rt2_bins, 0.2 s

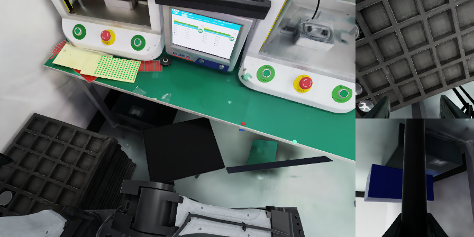R 170 65 -244, 74 10 -67, -15 99 -2, 20. L 148 477 67, 12 4 -99, 78 -62 7, 46. Camera 53 0 561, 43 -1 -90, -1 -100 0

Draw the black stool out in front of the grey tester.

0 120 128 125 127 129 132 255 118 136 110 124 133 141 140
